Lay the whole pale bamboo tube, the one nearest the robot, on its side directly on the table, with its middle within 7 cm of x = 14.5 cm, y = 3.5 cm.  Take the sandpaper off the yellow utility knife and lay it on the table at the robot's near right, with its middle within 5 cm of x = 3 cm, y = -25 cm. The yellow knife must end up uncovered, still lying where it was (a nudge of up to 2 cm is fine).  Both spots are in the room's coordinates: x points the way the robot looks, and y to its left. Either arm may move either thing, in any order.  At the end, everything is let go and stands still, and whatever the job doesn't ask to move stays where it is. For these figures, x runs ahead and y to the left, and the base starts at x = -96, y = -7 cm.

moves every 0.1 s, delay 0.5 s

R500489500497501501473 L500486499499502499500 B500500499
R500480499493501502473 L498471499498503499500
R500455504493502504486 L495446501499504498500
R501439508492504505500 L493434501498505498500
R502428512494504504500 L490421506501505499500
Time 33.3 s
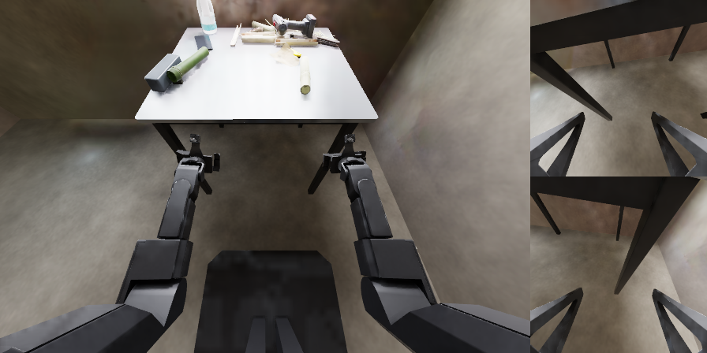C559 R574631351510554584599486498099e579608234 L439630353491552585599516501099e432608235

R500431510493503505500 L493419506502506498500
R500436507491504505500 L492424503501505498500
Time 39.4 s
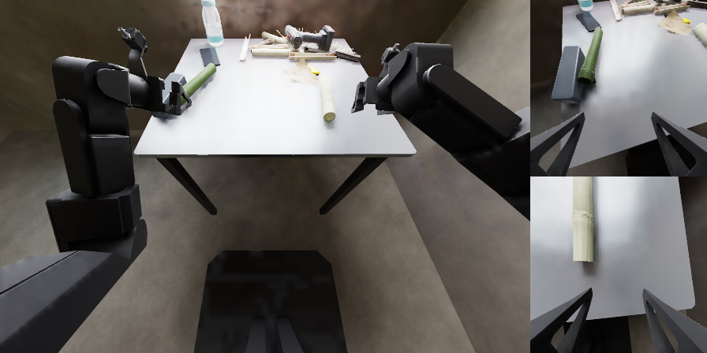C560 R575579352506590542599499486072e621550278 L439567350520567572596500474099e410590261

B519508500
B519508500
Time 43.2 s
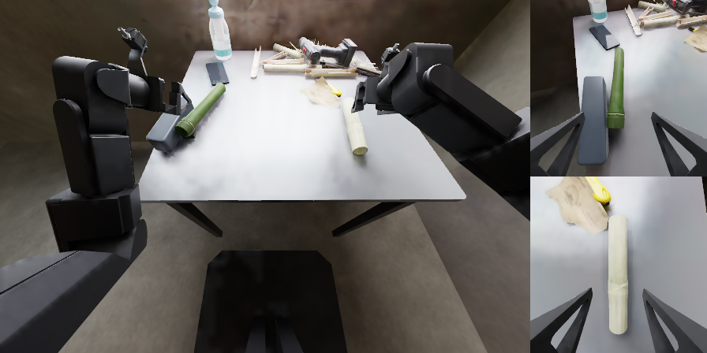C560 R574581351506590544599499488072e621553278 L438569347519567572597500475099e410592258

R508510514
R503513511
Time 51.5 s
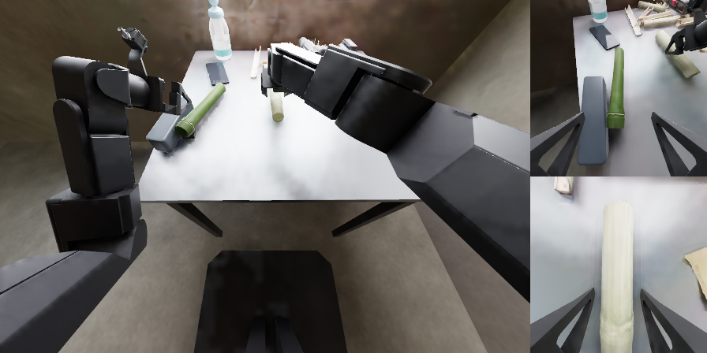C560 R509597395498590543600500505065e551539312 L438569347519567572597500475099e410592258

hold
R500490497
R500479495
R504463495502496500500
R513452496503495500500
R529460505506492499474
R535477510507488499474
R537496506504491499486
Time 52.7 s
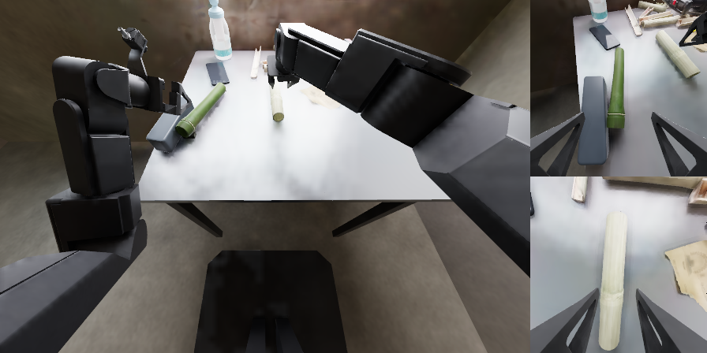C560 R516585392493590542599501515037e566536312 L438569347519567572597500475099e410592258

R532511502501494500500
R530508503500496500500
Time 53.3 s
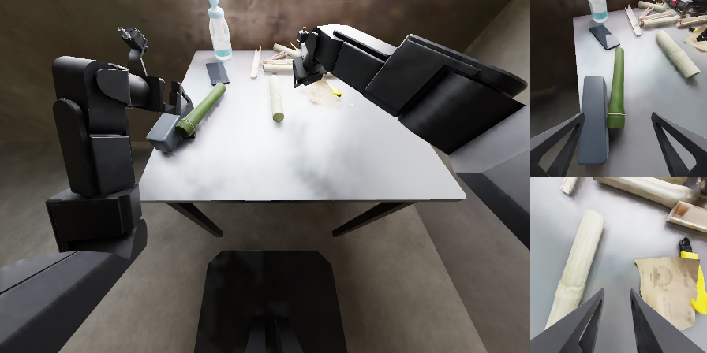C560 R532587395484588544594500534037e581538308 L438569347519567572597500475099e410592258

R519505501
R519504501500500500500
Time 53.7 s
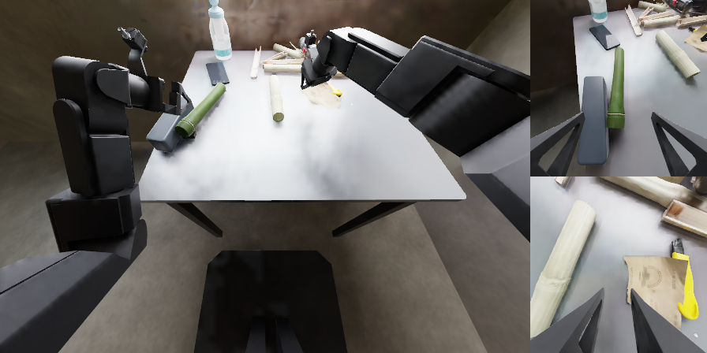C560 R539589396481588543591499541037e585537307 L438569347519567572597500475099e410592258

R516504501
R513502501
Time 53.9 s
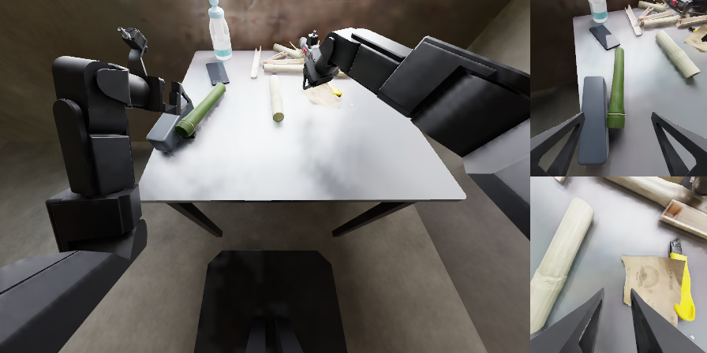C560 R540589396481588543591499542037e586537307 L438569347519567572597500475099e410592258

R509500501
R509500501
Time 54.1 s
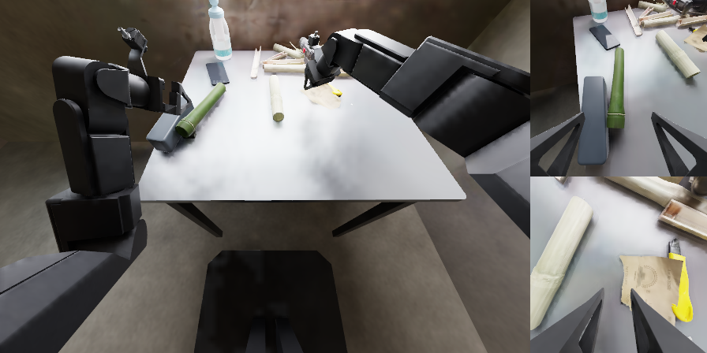C560 R542590396480588543590499544037e587537306 L438569347519567572597500475099e410592258

R509500501
R509500501
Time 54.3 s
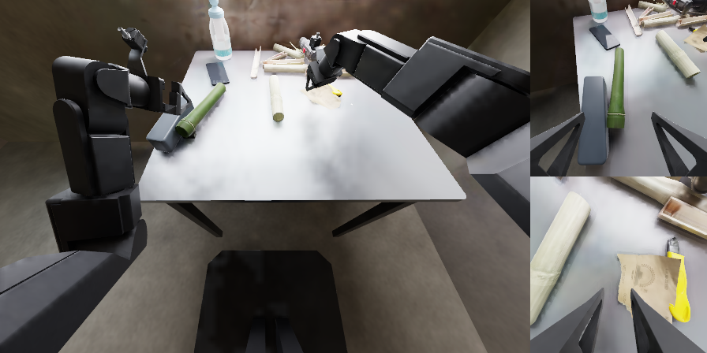C560 R543591396479588542590500544037e587537306 L438569347519567572597500475099e410592258

R508500501
R505499500
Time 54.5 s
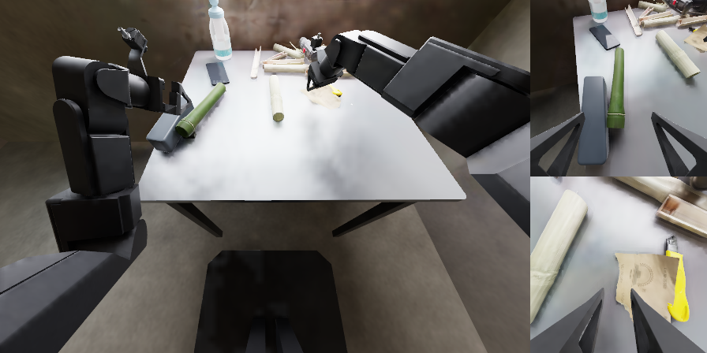C560 R543591396479588542590500544037e587537306 L438569347519567572597500475099e410592258

hold
hold
hold
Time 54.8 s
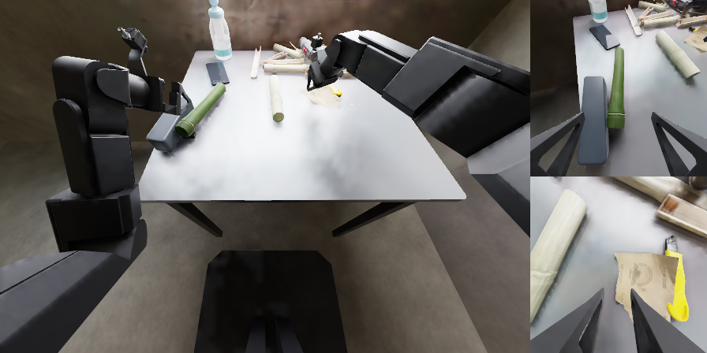C560 R544591396480588542590499544037e588537306 L438569347519567572597500475099e410592258

hold
R498502501
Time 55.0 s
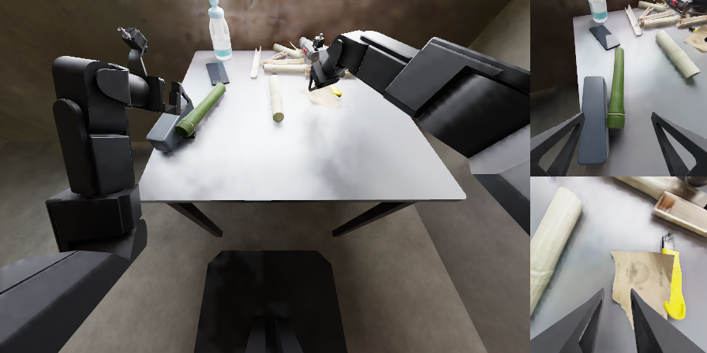C560 R546591396480588542590499543037e588537306 L438569347519567572597500475099e410592258

R496505501
R495505501
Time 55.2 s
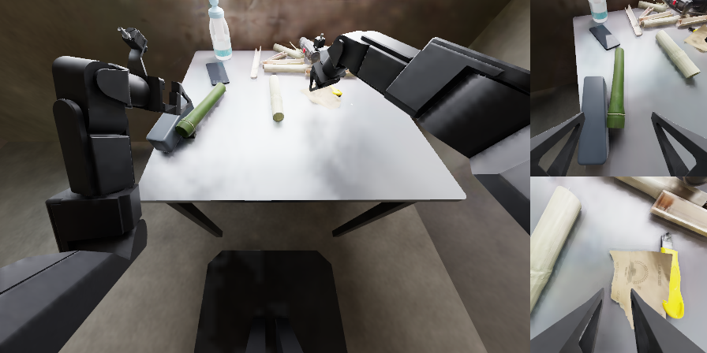C560 R546591396481589542590499543037e588537306 L438569347519567572597500475099e410592258

R495507501
R492509501
R491509501
R491510500
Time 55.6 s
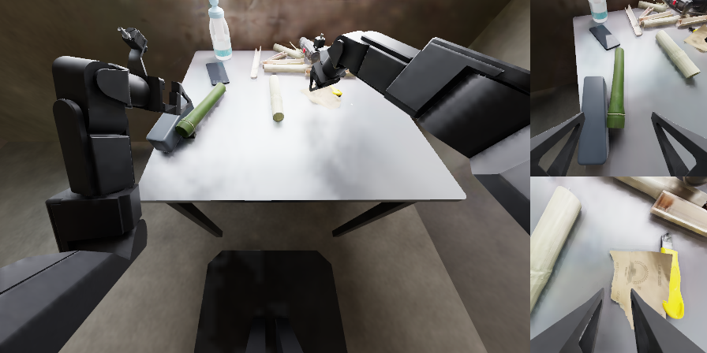C560 R546591397480588543590499543037e588537306 L438569347519567572597500475099e410592258

R492511500
R492512499
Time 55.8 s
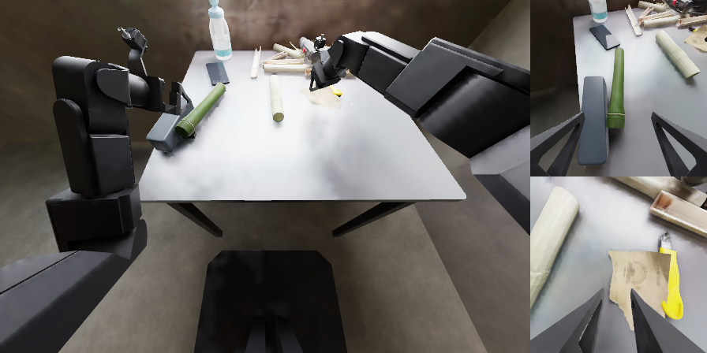C560 R546592397481588543590499543037e588537306 L438569347519567572597500475099e410592258

R492513499
R492514499
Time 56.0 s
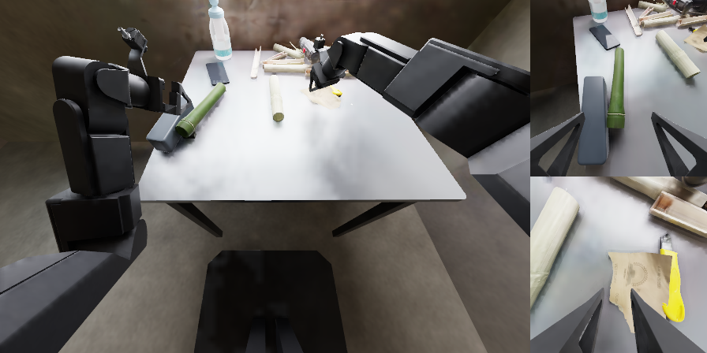C560 R545592398480588543590499543037e587537306 L438569347519567572597500475099e410592258

R493515498499499500500
R494515498
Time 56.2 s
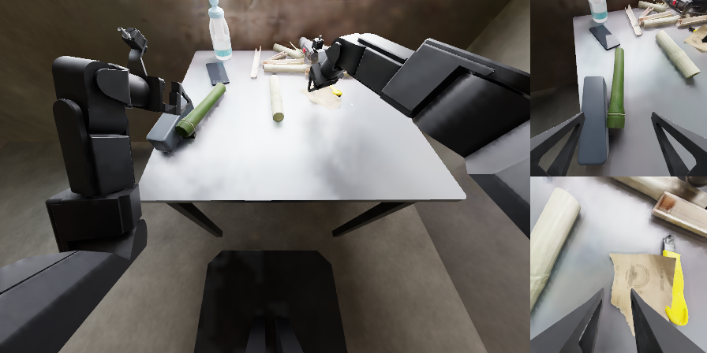C560 R545593398480588543590499543037e586537307 L438569347519567572597500475099e410592258

R495516497
R494513497
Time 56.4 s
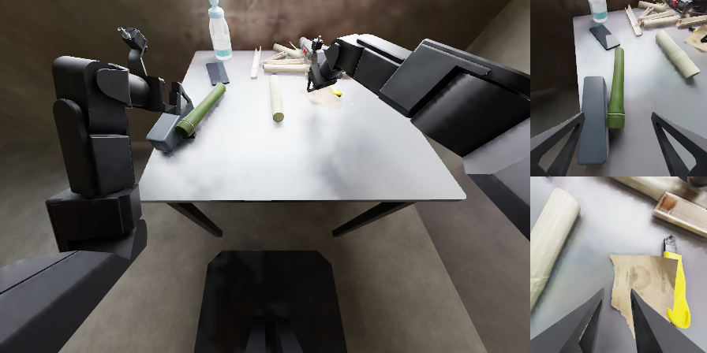C560 R544593399480588544590499543037e585537307 L438569347519567572597500475099e410592258

R494513497
R494514498
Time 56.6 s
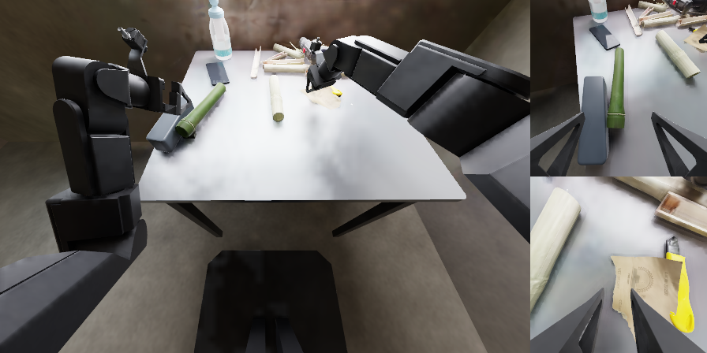C560 R543594399479587544590500543037e584538307 L438569347519567572597500475099e410592258

R495516497
R495517496
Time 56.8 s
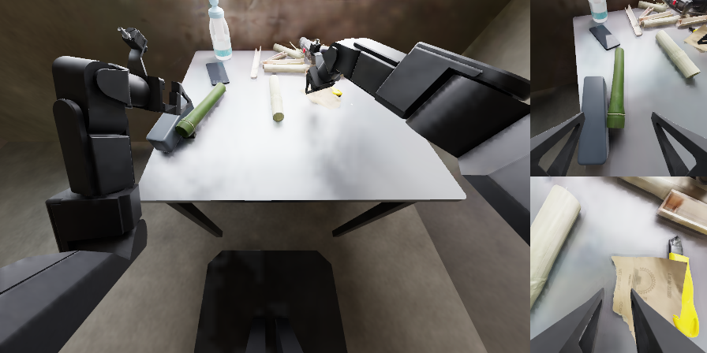C560 R543596399479587544590500543037e584538307 L438569347519567572597500475099e410592258

R496517497
R495516497
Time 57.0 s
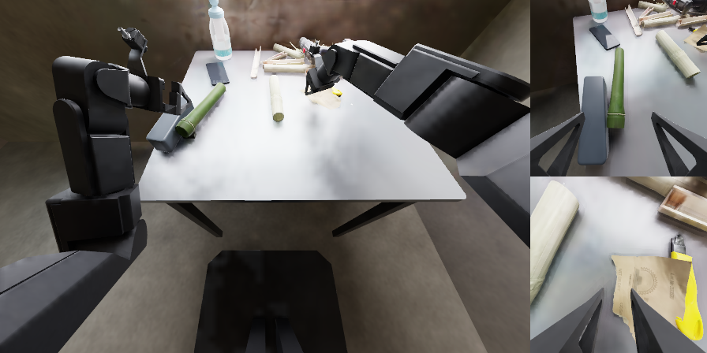C560 R543596399479587544590500543037e583539307 L438569347519567572597500475099e410592258

R495516497
R495516497
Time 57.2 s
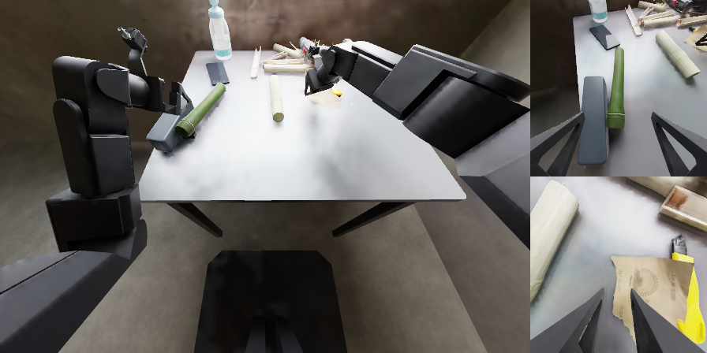C560 R543598399479587544590500543037e583539308 L438569347519567572597500475099e410592258

R495518496
R500500500500500500500
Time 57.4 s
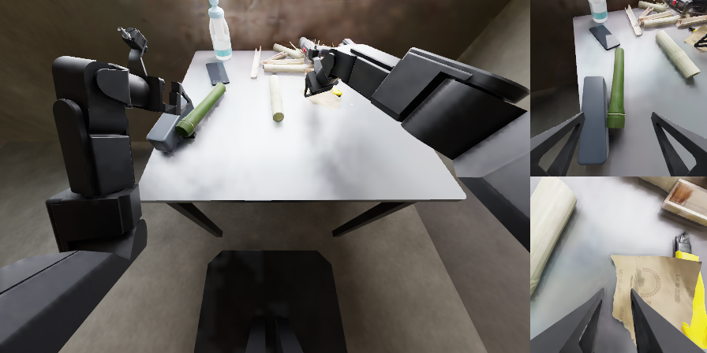C560 R543599399479587544590500544037e582540308 L438569347519567572597500475099e410592258

R500500500
hold
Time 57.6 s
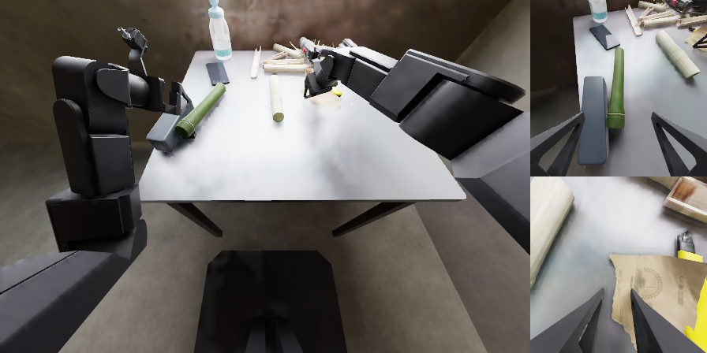C560 R543600399479587544590500543037e582540308 L438569347519567572597500475099e410592258

hold
R499501500500500500463
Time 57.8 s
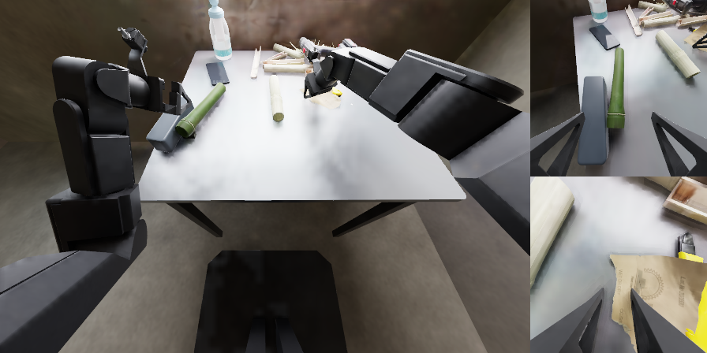C560 R543600400479587545590500544037e581540308 L438569347519567572597500475099e410592258

R499501500500500500463
R499502499500500500478
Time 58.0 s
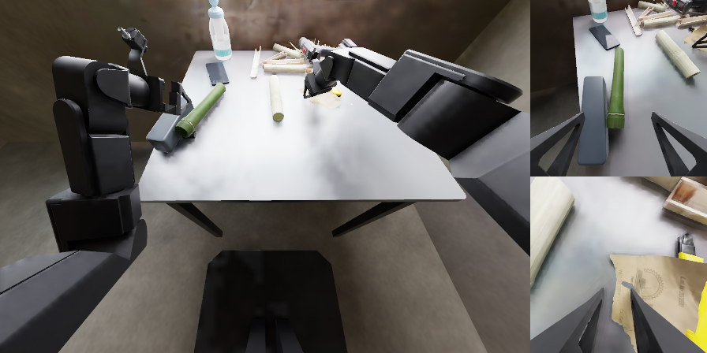C560 R543600400478587545590500544037e581540308 L438569347519567572597500475099e410592258

R499502499500500500492
R499502499500499500492
R499502499500500500492
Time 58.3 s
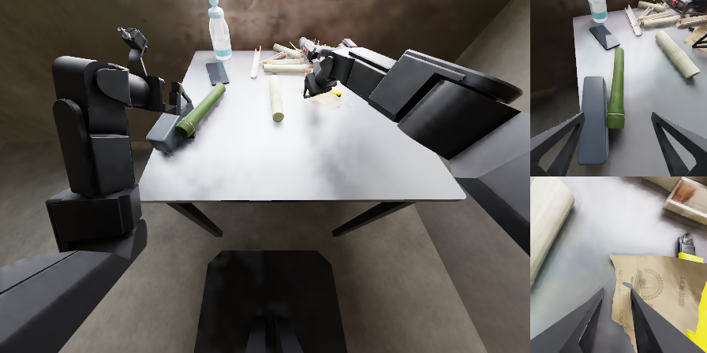C560 R543600400478587545590500543023e581540308 L438569347519567572597500475099e410592258

R499493499
R497483498
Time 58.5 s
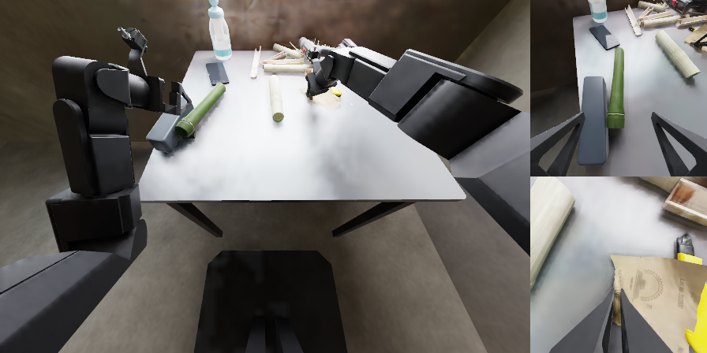C560 R543600400478587545590500544009e581540308 L438569347519567572597500475099e410592258

R498471499
R499461501
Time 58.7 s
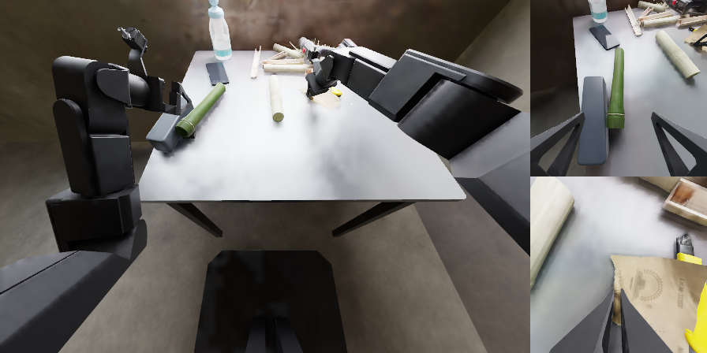C560 R543600400478587545590500544009e581540308 L438569347519567572597500475099e410592258

R502451502503499501492
R504442503504499502492
R507438501504499502492
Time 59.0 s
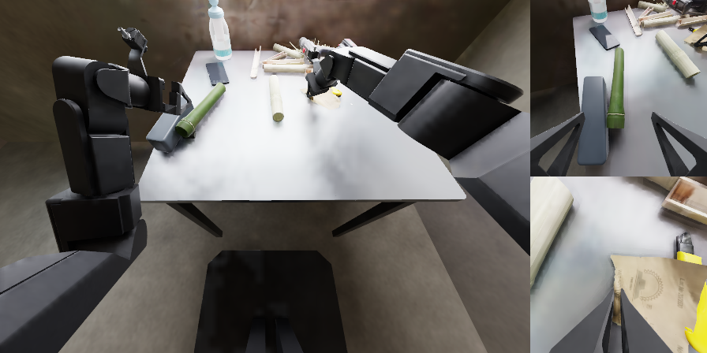C560 R543599399480588543590500543009e582540308 L438569347519567572597500475099e410592258

R510440499503499501492
R507449499504499502492
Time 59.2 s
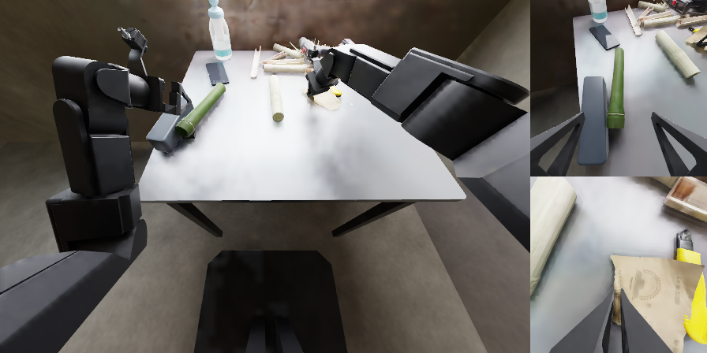C560 R543598397480589542590500543009e584539307 L438569347519567572597500475099e410592258

R504457501504499502492e511489496
R500473500502498501492
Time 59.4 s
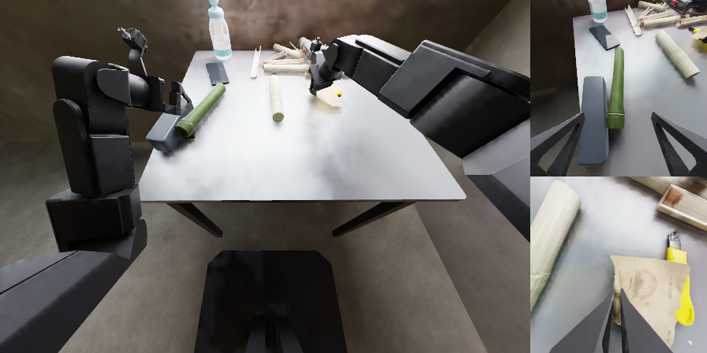C560 R545589397480589542590500543009e588536306 L438569347519567572597500475099e410592258

R498483502503499501492
R498489502
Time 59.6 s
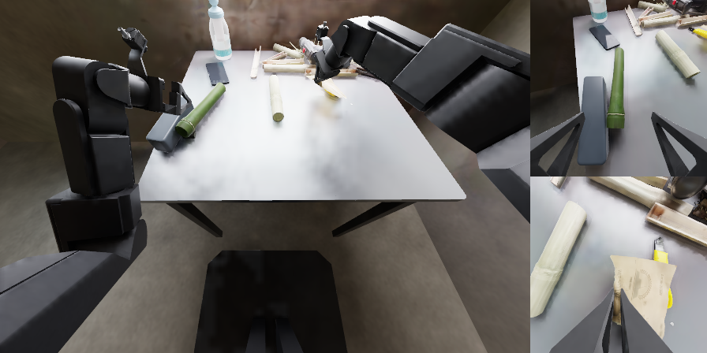C560 R547580396481589541590500543009e591533305 L438569347519567572597500475099e410592258

R498489502
R500490502
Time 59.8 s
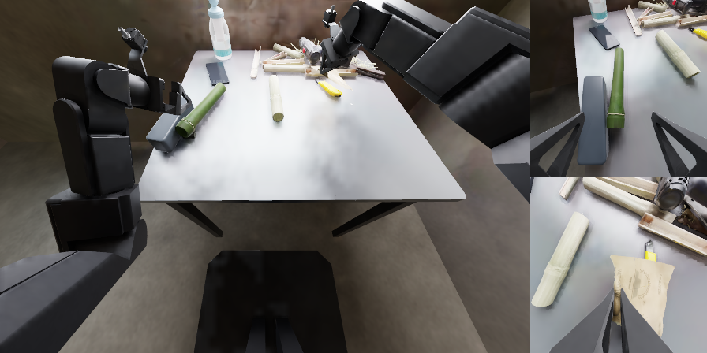C560 R549573395480588542590500543009e593531305 L438569347519567572597500475099e410592258

R500490502
R500490502
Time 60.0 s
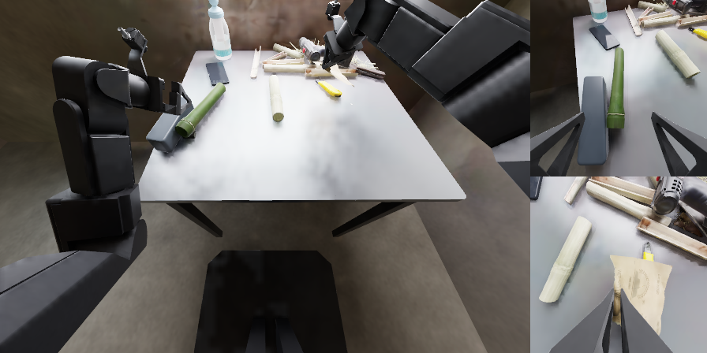C560 R549572395479588543590500543009e594531305 L438569347519567572597500475099e410592258

R500492502
R500495501
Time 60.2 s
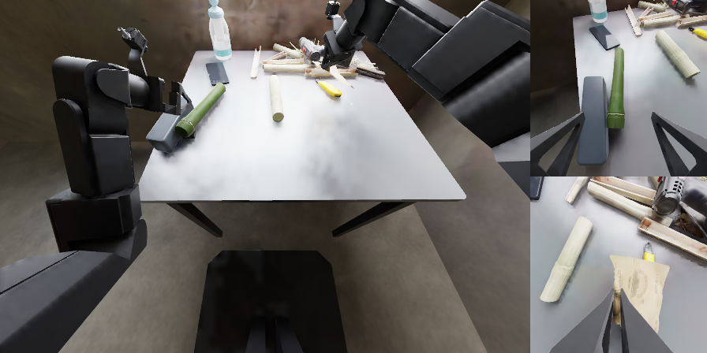C560 R548572395479588543590500543009e594531305 L438569347519567572597500475099e410592258

hold
hold
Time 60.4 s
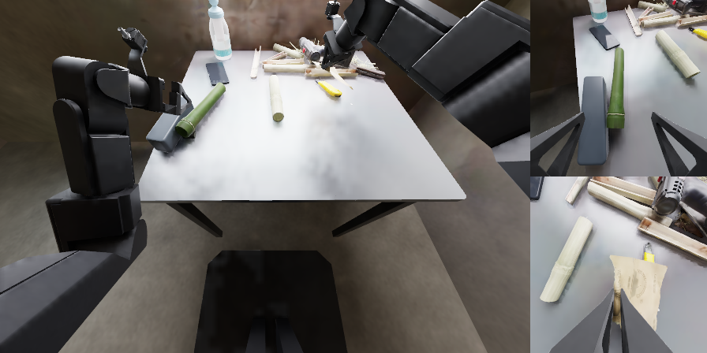C560 R548571395479588543590500544009e594530305 L438569347519567572597500475099e410592258

hold
hold
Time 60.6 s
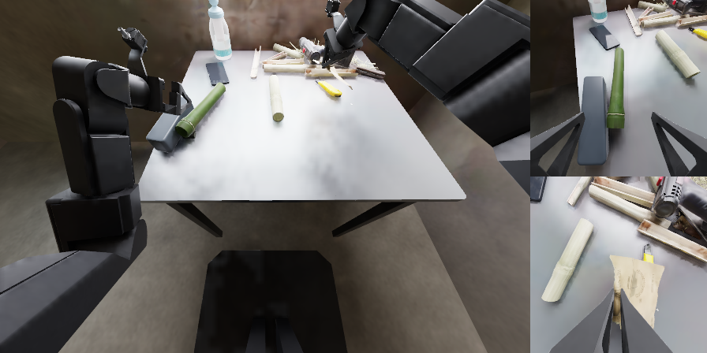C560 R548570396479587544590500544009e594530305 L438569347519567572597500475099e410592258

hold
hold
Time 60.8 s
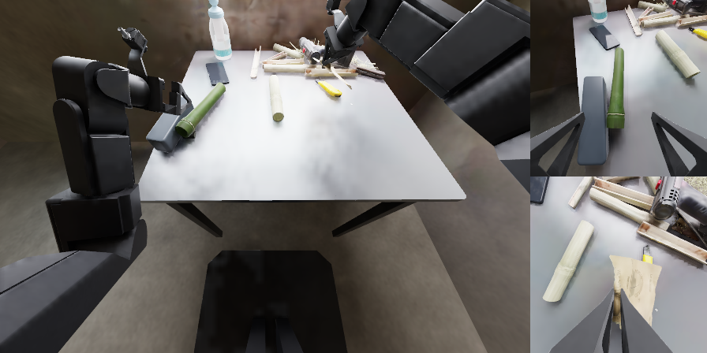C560 R548569396479587544590500544009e594530305 L438569347519567572597500475099e410592258

hold
hold
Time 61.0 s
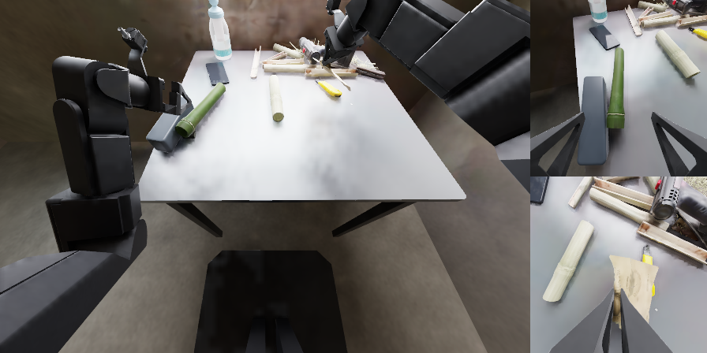C560 R548569396479587544590500544009e594530305 L438569347519567572597500475099e410592258

hold
hold
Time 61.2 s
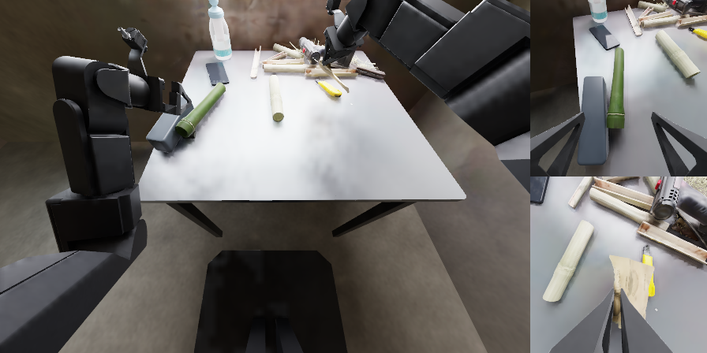C560 R548569396479587544590500544009e594530304 L438569347519567572597500475099e410592258

hold
hold
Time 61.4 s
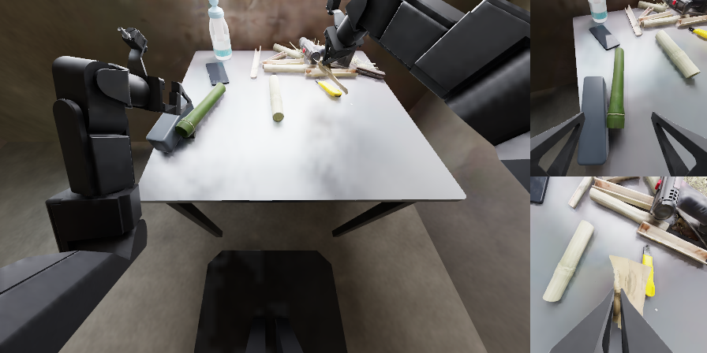C560 R548569396479587544590500544009e594530304 L438569347519567572597500475099e410592258

hold
hold
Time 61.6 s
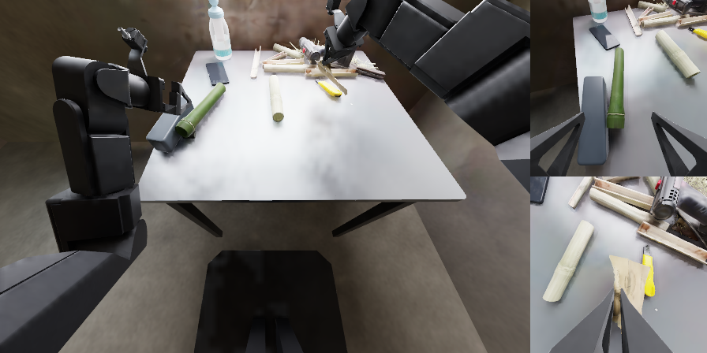C560 R548569396479587544590500544009e594530304 L438569347519567572597500475099e410592258

hold
hold
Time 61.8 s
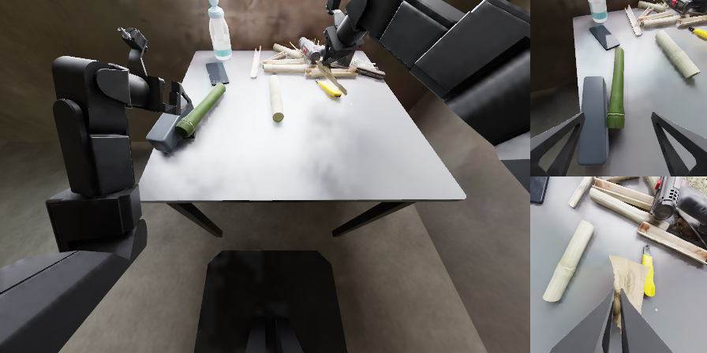C560 R548569396479587544590500544009e594530304 L438569347519567572597500475099e410592258

hold
hold
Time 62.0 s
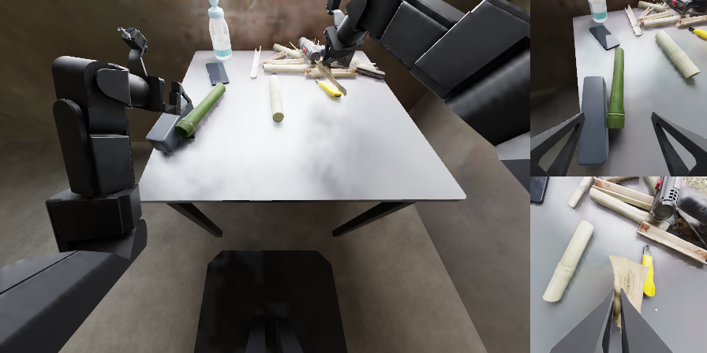C560 R548569396479587544590500544009e595530304 L438569347519567572597500475099e410592258

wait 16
R510500491
R519500482
R527503475
R526508471
R522514469497498501493
R511514478497498501493
R513512479
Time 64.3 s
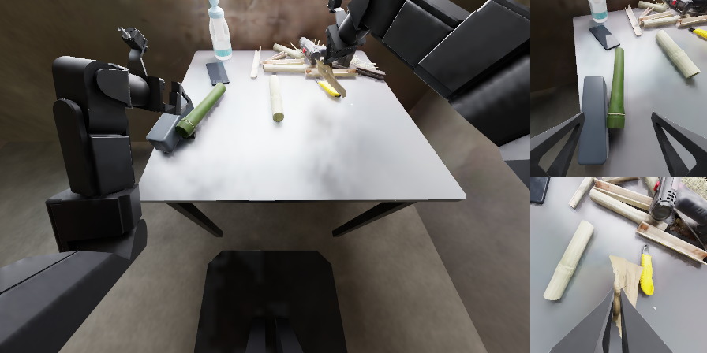C560 R552566394480587546590498543009e599529302 L438569347519567572597500475099e410592258

R515512474
R525515469
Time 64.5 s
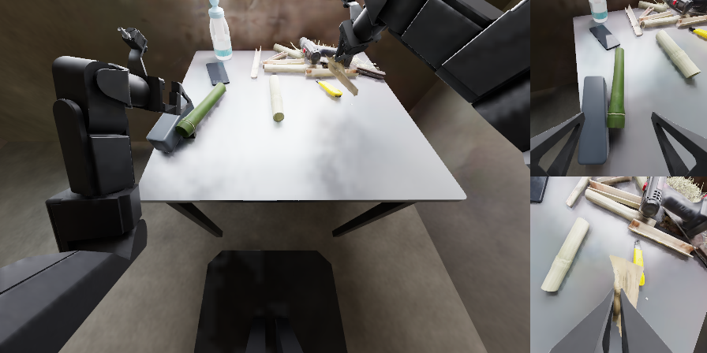C560 R559565389480586547590498543009e606530298 L438569347519567572597500475099e410592258

R518515478
R508523479
